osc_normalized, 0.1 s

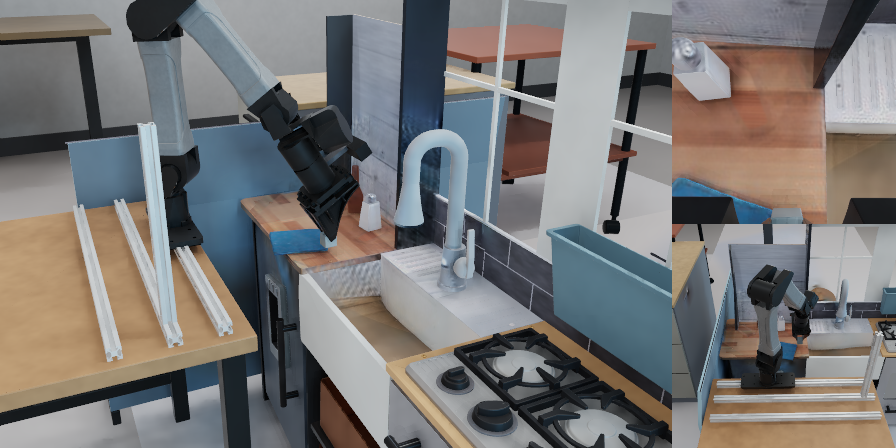R 257 -135 43, 54 1 -84, 2 -100 0, 21. Camera -195 -1178 534, 38 84 -38, 91 -41 0

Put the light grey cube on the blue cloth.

[0.001, 0.002, 0.002, 0.000, 0.000, 0.000, 1.00]
